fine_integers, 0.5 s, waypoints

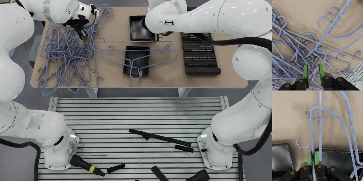R 497 -89 99, 0 -1 -100, -100 -1 0, 4. L 480 291 134, -2 -4 -100, -79 -61 4, 20. Camera -192 7 945, 42 0 -91, 0 -100 0
49735,-8895,9887,22317,-22001,156,405,48000,29148,13351,27789,-13610,0,2030

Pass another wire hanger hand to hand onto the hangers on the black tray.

48378,-12102,7559,22225,-22148,17,0,48489,29084,12027,29706,-9377,8,1997
